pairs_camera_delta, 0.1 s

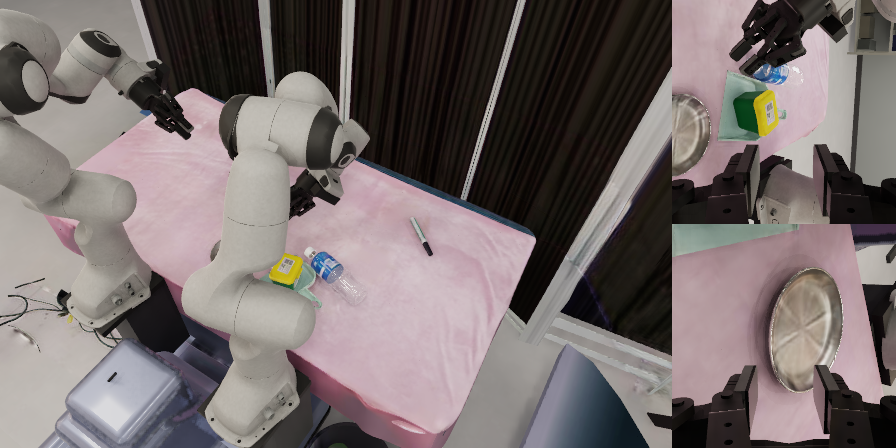R -153 -21 1416, -67 70 26, -57 -26 -78, 32. L -390 -244 1312, 73 68 8, 43 -36 -83, 30. Camera 1160, 0 -65 -76

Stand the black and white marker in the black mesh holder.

R: position x=+74 y=-19 z=-4 rotation rx=-2.0 ry=+9.2 rz=-6.1 grip=+10 | L: rotation rx=+0.1 ry=-0.1 rz=+0.0 grip=-1
